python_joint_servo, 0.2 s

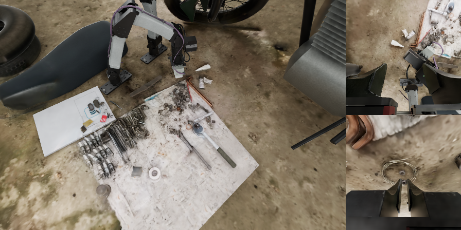R joints 52 115 82 -57 3 89, 209 146 30, 6 -2 -100, -60 -80 -2, 12. L joints 10 87 125 -90 4 10, 281 209 362, 61 4 -79, 0 -100 -5, 87. Camera 667 -390 772, -30 34 -89, 74 67 0
right.servo_j([0.903, 2.002, 1.439, -0.994, 0.057, 1.551])
right.gripper.move(0.012)
left.servo_j([0.182, 1.522, 2.186, -1.577, 0.076, 0.178])
left.gripper.move(0.087)

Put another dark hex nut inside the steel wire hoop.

right.servo_j([0.909, 2.028, 1.431, -0.970, 0.051, 1.558])
right.gripper.move(0.000)
